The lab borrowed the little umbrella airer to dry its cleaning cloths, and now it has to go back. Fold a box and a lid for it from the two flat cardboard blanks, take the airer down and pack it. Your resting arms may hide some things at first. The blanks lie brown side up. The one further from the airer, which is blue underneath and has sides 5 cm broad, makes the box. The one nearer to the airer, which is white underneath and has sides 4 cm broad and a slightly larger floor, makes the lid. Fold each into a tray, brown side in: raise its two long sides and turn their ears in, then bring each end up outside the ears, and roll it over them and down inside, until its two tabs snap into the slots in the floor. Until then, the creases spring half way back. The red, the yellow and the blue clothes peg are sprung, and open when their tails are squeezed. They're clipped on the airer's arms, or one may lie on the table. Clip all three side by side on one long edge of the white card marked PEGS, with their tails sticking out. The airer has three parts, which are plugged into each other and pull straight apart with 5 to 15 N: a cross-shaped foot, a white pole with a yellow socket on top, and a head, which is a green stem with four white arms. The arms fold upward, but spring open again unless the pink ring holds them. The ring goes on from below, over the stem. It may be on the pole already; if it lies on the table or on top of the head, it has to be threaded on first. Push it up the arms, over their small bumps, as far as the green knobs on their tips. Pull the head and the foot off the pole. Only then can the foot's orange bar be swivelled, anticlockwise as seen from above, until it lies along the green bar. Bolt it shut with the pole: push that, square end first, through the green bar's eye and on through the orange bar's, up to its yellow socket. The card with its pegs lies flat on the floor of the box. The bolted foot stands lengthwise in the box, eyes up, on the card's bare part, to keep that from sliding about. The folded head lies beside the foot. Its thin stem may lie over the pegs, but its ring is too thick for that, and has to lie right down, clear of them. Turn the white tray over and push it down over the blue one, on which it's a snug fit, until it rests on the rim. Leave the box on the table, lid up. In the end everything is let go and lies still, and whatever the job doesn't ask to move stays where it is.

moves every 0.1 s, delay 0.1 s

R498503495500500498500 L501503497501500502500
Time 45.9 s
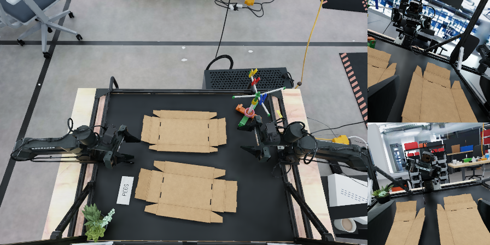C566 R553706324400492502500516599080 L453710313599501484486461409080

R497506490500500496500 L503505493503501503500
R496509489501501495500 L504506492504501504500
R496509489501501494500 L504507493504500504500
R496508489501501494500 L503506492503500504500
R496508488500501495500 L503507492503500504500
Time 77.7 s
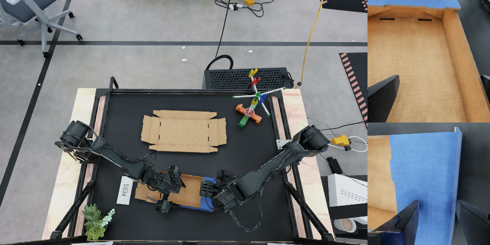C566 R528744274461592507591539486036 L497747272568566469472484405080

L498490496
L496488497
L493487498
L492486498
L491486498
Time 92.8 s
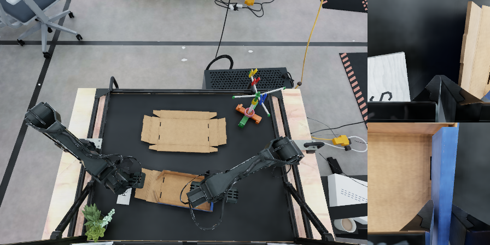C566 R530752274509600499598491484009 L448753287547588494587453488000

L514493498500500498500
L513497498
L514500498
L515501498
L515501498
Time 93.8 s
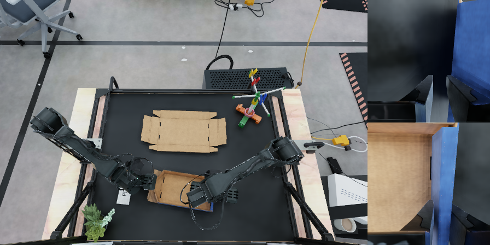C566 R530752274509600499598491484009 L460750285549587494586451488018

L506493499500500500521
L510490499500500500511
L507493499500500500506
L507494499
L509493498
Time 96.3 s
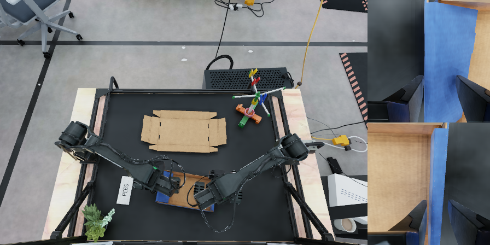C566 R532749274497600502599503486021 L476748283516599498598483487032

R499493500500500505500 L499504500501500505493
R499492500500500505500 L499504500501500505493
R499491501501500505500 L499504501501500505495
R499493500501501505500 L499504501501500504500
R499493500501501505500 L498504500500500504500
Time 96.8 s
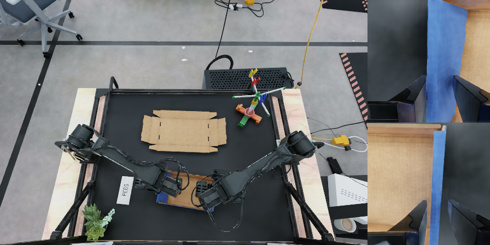C566 R531746274489599502598511487021 L475750283508600499599492486025

R499493500500500504500 L499503500500500504500
R499494500500500504500 L499503501501500504500
R499493500500500504500 L499504500501500504500
R499493500501500505500 L499504500501500504500
R499493500501500504500 L500503500500500504500
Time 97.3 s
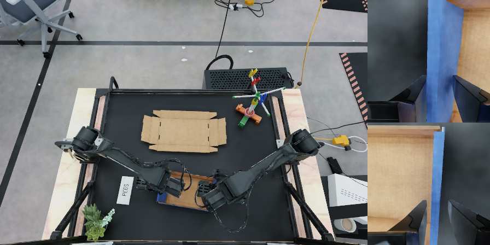C566 R531744274484599503598516487021 L475751283503600500599497487025

R499495500500500503500
R499497499 L498501500500500501492
R499498500 L497501501500500500492
R499498500 L497501500500500500487
R499498500 L497500501500500500491
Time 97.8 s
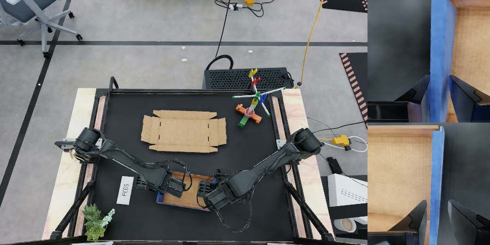C566 R531743274481598503597520487021 L474752283498600500599502486017

R499498500 L497500501500500500486
L496500501500500501488
L498500500500500501493
L499500500500500500493
L500500500500500500493
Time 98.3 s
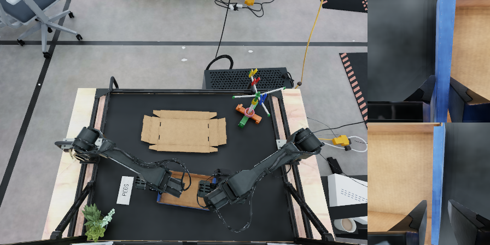C566 R531742274480598503597520487021 L473752283499600500599501486008

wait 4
R500494500500501500521 L500499500501500500514
R500488500500500500521
R500488500500500500513
R501494500
L499499500
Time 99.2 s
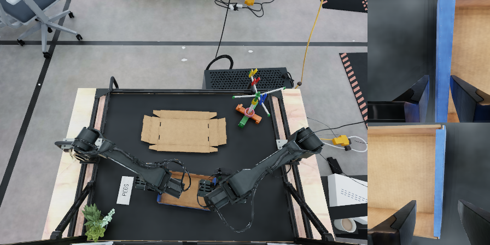C566 R531739274480598503597520486041 L473752283498600501599502486021

L499494500499500496500
L500489500499500493500
L500487500499500492500
L501490500499500494500
L500492501499500494500
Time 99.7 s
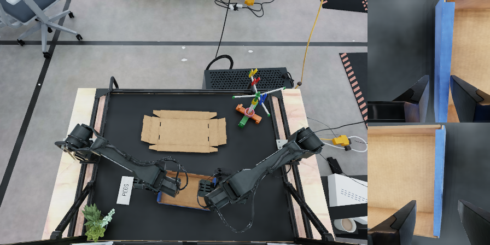C566 R531738273480598503597520486041 L473748283506600500599494486021

L500492500499500494500
L500492500499500495500
L500492500500500495500
L500493500500500495500
L500494500500500496500
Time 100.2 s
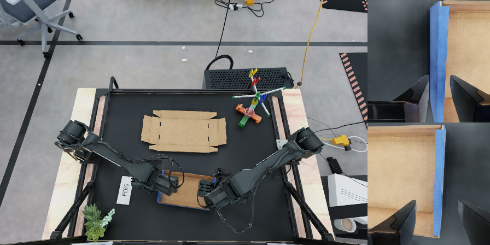C566 R531738274480598503597520486041 L473744283515599498598485486021

L500495500499500497500
L500494500499500497500
L500496500
L500496500500500498519
L499496500500500499519
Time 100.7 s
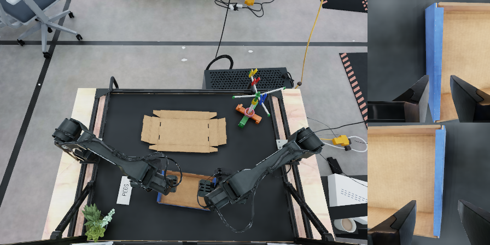C566 R531738274480598503597520486041 L473742283520598497597480486024

L500495500500500500511
L500495500500500500517
L500495499500500500516
L500496499500500500509
L500495500500500500516
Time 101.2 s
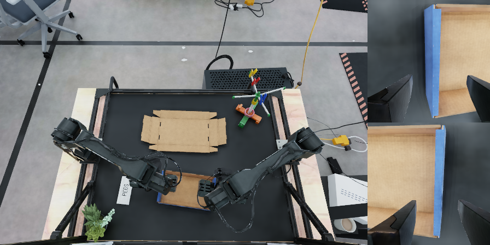C566 R531738273480598503597520486041 L473740283521598497597479486054

L500495500500500500516
L500495500500500499510
L500497500
hold
hold
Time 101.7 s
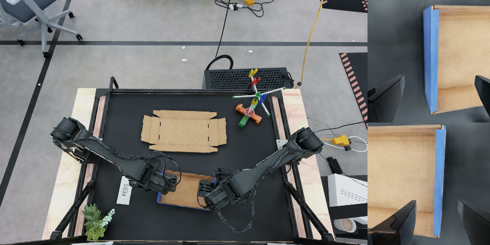C566 R531738273480598503597520486041 L473738283521598498597479486070

hold
L488501495499500502500
L456504487499499508500
L421507484500498514500
L404509489502497516500
L411508499503497515500
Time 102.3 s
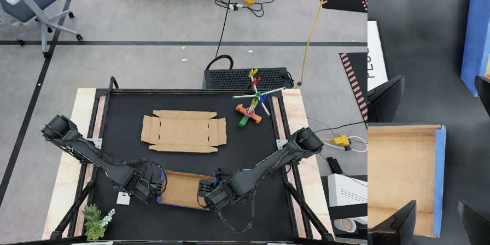C566 R531738273480598503597520486041 L458739279513599497598487487070

L440506505503498510500
L474502504501499504500
L495500500
hold
hold
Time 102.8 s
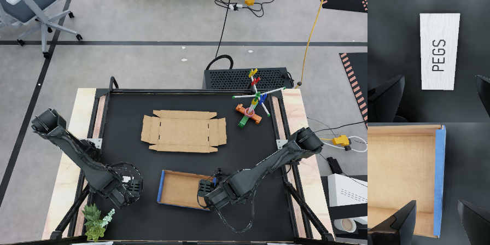C566 R531738273480598503597520486041 L432741279498600501600502491070

hold
R499499502
R496497508
R491494517501499500500
R487491526502498501500
R484487534503498501500
R483485542503498501500
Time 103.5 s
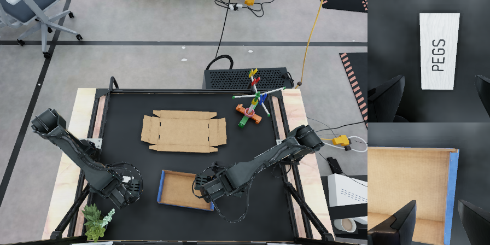C566 R527735281479598504597521488041 L432741279498600501600502491070

R483482551504498501500
R486480558505497500500
R489478564505496500500
R493476570506496500500
R498475575506497500500
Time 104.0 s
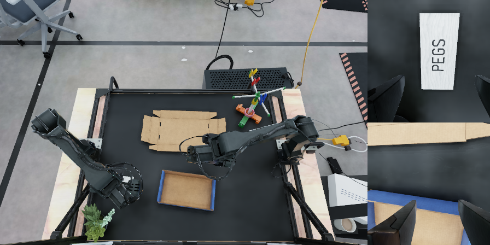C566 R520726309478597510597522494041 L432741279498600501600502491070

R505474578506497499500
R513473579507496499500
R521473579507496498500
R528473577507496498500
R535474573507497497500
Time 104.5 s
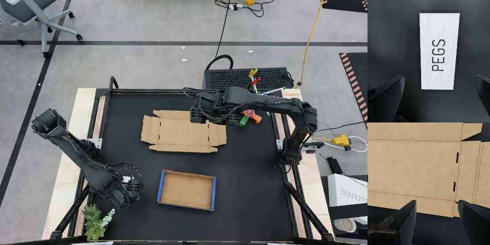C566 R525712348479596518598521503041 L432741279498600501600502491070

R541474568508497496500
R546475563507497495500
R550476556507497495500
R551478549506496495500
R551479541506497495500
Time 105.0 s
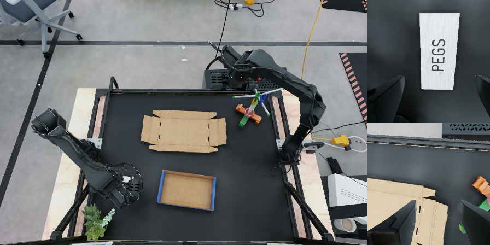C566 R547699380484595528599514510041 L432741279498600501600502491070

R550481535505498495500
R546483527504498495500
R542485521503498495500
R537488516503498495500
R529490511502498496500
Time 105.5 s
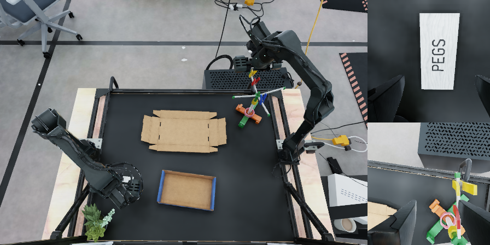C566 R571690395490594534599505515041 L432741279498600501600502491070

R521493508502499497500
R512496504
R504499501
hold
hold
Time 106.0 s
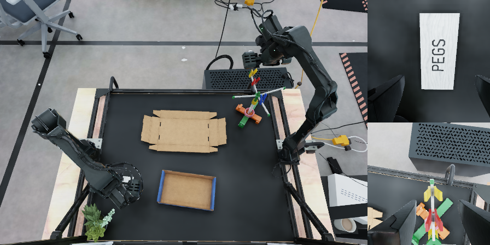C566 R578688398492593536599502516041 L432741279498600501600502491070

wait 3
R500506501499500499500 L500505500
R499512502498500499500 L501510500
R499515503497500498500 L500512499
R499516503497500498500 L500512499
R498516503497500499500 L500512499
R498516503497500499500 L500512499
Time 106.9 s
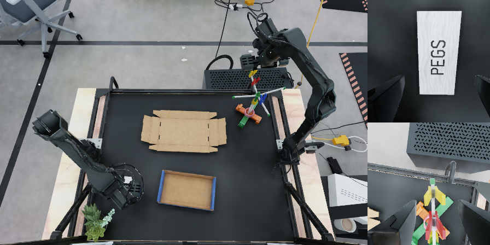C566 R578694399494595532599500516041 L432745279499600501600502491070

R498515503497499498500 L500512499
R499509501 L500508500
R500503500 L500508500
L500512500
L500516500
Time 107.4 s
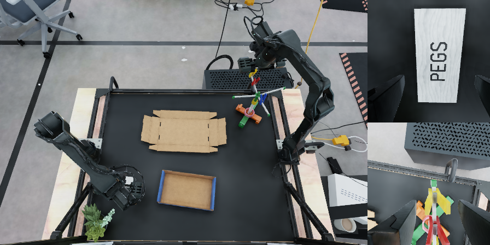C566 R577698400496596529599499517041 L433750279498600501600502491070

L500515500
L499515500
L500512500
L500507500
L500502500
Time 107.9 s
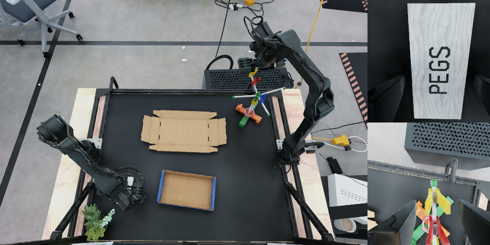C566 R577698400496596529599499517041 L433757278499600501600502491070

hold
hold
R500500500500500500470
R500500500500500500470
R500500500500500500481
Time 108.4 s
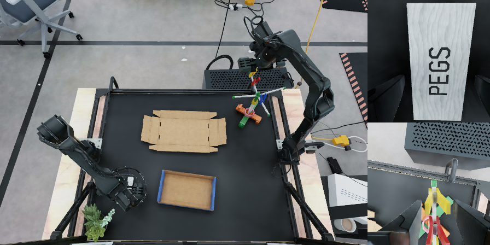C566 R577698400496596529599499517023 L433757278498600501600502491070

hold
hold
hold
hold
L500500500500501500460
L500500500500500500460
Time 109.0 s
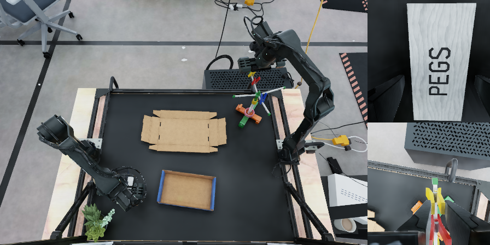C566 R577698400496596529599499517013 L433757279498600501600502491064

L500500500500500500460
L500500500500500500460
L500500500500500500460
L500500500500500500460
R500495499
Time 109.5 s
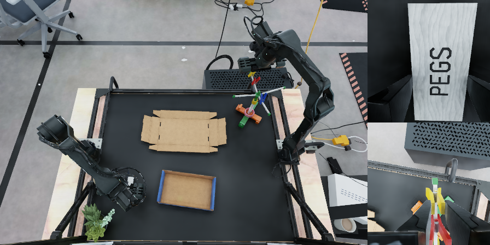C566 R577698400496596529599499517013 L433757279498600501600502490053

R500489497
R501485497
R501490498
R500494499501500501500 L500494500
R500495500 L500488500
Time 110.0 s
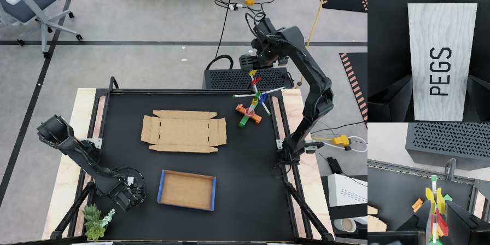C566 R578693399496595529598499517013 L433757278499600501600501490053

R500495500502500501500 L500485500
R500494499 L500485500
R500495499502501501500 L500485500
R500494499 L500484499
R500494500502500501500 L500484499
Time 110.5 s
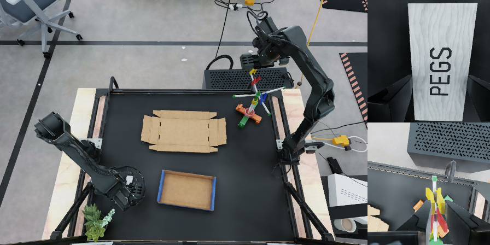C566 R577691398494595532599500517013 L433750278499600501600501490053

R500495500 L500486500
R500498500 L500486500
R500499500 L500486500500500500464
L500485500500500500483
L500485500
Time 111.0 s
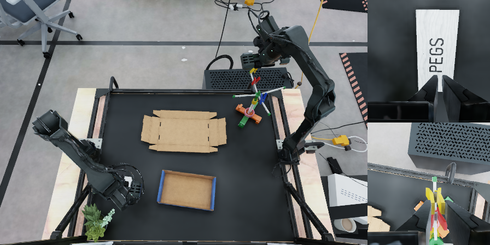C566 R577689398494594533599501517013 L433743278499600501599501490002

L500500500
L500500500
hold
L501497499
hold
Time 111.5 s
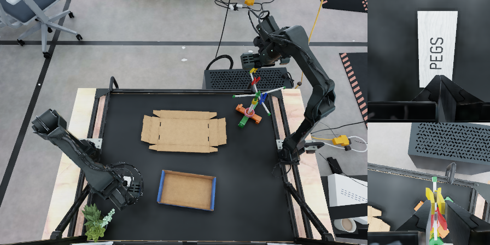C566 R577689398493594533599501517013 L433741279498600501599502490000

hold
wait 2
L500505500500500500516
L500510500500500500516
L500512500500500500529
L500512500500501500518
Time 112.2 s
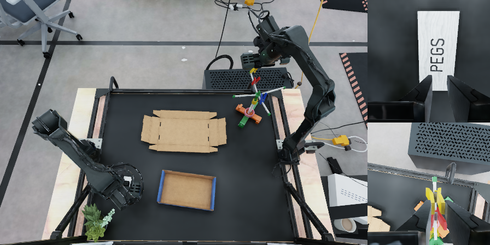C566 R577689398494594533599501517013 L433743279498600501599502490018

L500513499501501500526
L501513499500500500518
L500512499500500500527
L500512499500501500518
L500514500500501500517
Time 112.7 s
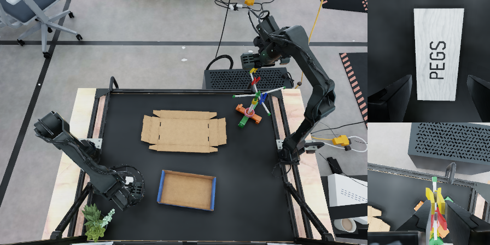C566 R577689398494594533599501517013 L433749278498600501599502490055

L500515500500500500508
L500515500
L500515500
L500514500
L500508500
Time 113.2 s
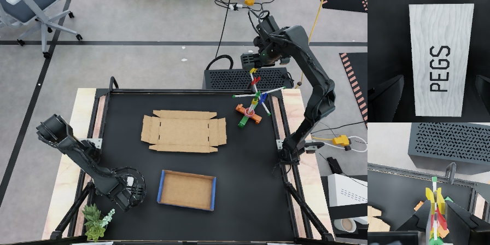C566 R577689398494594533599501517013 L433757278498600501599502489072

L500502500
hold
hold
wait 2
L500501500500500500460
L500501500500500500460
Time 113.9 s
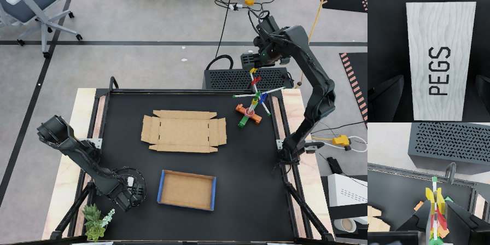C566 R577689398494594533599501517013 L433758278499600501599501489066

L500500500500500500460
L498498498500501500460
L498498499500501500460
L499498500500500501460
hold
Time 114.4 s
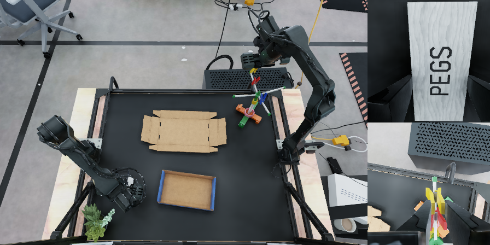C566 R577689398494594533599501517013 L433757278499600502599501489053

L501499498
L501493499
L501487499
L501484499
L501484499
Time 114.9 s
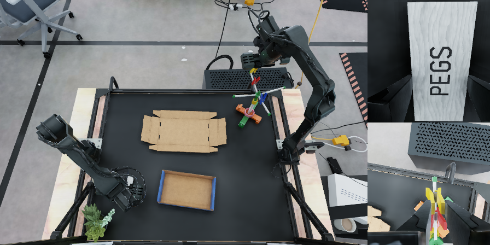C566 R577689398494594533599501517013 L432754278498600502599502489053

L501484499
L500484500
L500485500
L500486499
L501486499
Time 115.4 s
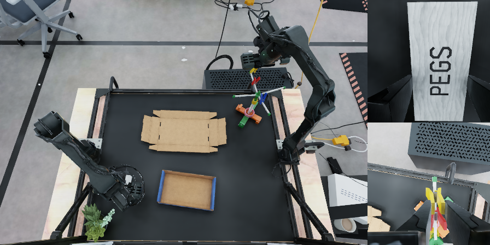C566 R577689398494594533599501517013 L433747278498600502599502489053

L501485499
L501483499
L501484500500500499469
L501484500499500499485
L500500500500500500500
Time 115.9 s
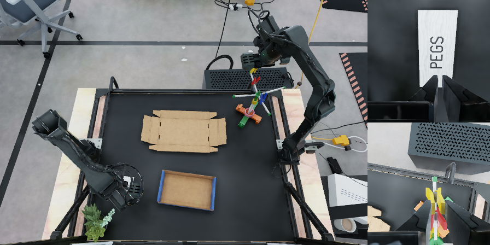C566 R577689398494594533599501517013 L433741278498600502599502489005

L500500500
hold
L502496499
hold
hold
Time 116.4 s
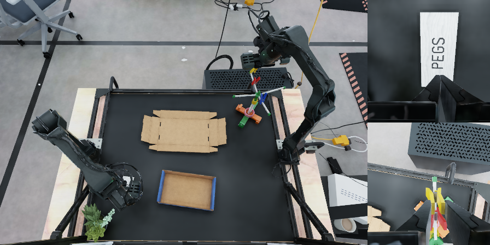C566 R577689398494594533599501517013 L432739279498600502599503489000

hold
L501505499499500499515
L501510499499500499515
L500514500500500500528
L500514499500501500517
L500514499500500500525
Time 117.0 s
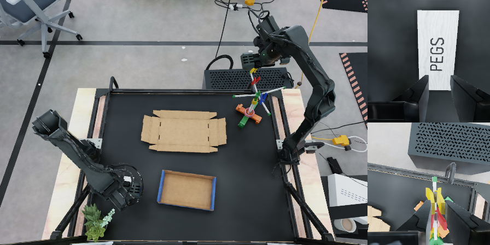C566 R577689398494594533599501517013 L433742278499600501599502489021

L500513500500500500516
L500509500500500500509
L500508500500501500517
L500509500500500500516
L500509500500500500510
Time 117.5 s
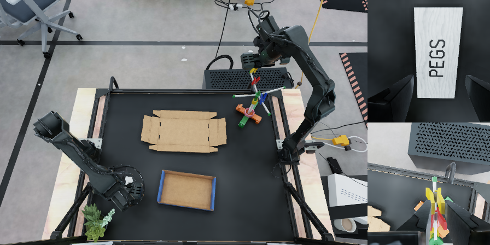C566 R577689398494594533599501517013 L433748278499600501599501488056

L500508500500500500508
L500508500500500500507
L500507500
L500506500
L500506500
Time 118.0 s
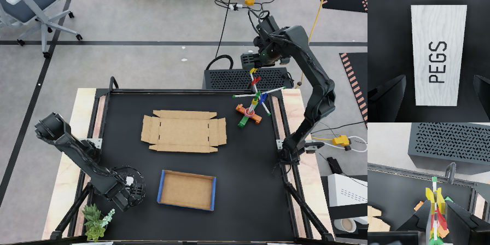C566 R577689398494594533599501517013 L433752278499600501599501488068

L500506500
L500506500
L500505501
L500505501
L500505500
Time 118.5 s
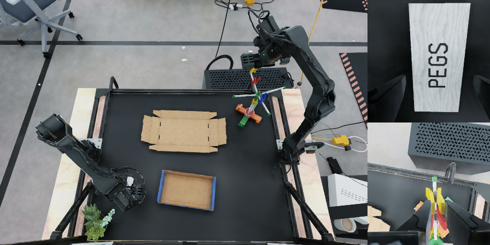C566 R577689398494594533599501517013 L433755278499600501599501488068

L500505499
L500504500
L500504500
L500504500
L500505500
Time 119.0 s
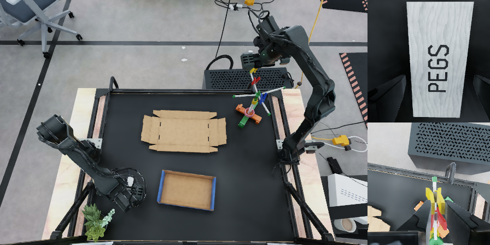C566 R577689398494594533599501517013 L433757278499600501599501488068

L500503500
hold
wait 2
L499501501
L499502501
L498502501
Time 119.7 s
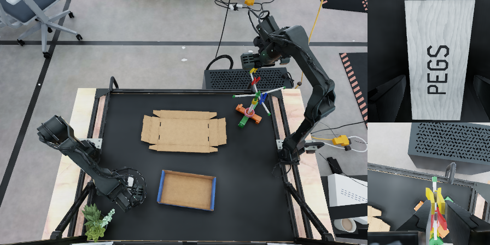C566 R577689398494594533599501517013 L433758278499600501599501488068

L498502501
L499502501
L499502501
L498502501
L498502501
L499502501
L498502501
L499501501
L498502501
L499502501
L499502501
hold
L499501501
L498501501
L498502501
L499502500
L499500501
L499498501
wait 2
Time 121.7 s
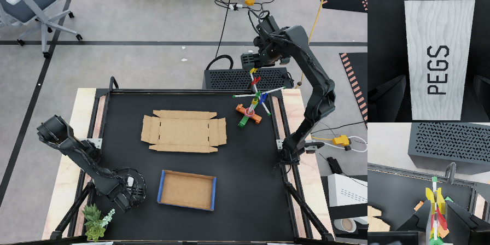C566 R577689398494594533599501517013 L433758278500600501599500488068

L500500500499500500460
L500500500500500500460
L500500499500501500460
L500500500500500500460
L500500500500500500460
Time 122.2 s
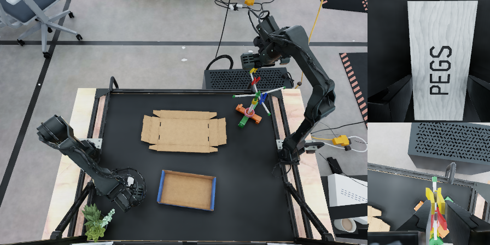C566 R577689398494594533599501517013 L433758278499600501599501488053

L500500500500500500460
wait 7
L500497500
L500494500
L501492499
L501491500
L500489500
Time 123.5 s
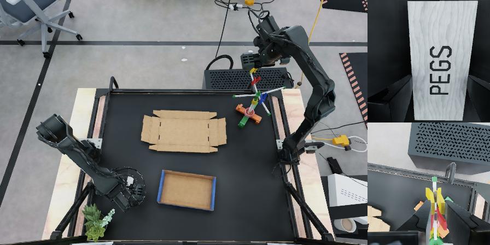C566 R577689398494594533599501517013 L433756278499600501599501488053

L500486499
L500486499
L501485499
L501485500
L501484500
